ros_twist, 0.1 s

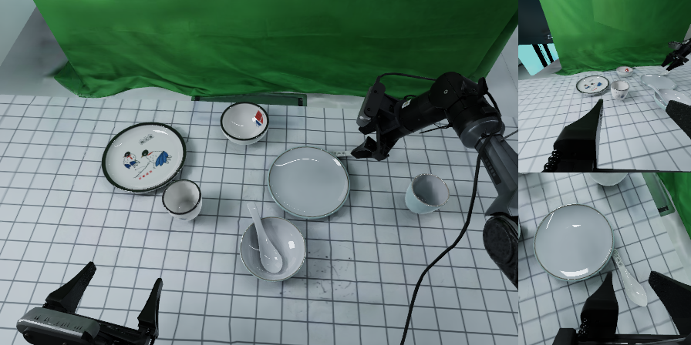R 527 -124 64, 15 46 -87, 95 -30 1, 61. L 176 273 158, 96 -13 -25, -14 -99 -5, 99. Camera 85 63 676, 49 4 -87, 8 -100 0

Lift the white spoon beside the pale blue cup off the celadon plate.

right_twist: {linear: {x: 0.002, y: 0.015, z: -0.050}, angular: {x: 0.06, y: 0.00, z: 0.00}}
right_gripper: {position: 0.044}
left_twist: {linear: {x: 0.000, y: 0.000, z: 0.000}, angular: {x: 0.00, y: 0.00, z: 0.00}}
left_gripper: {position: 0.099}
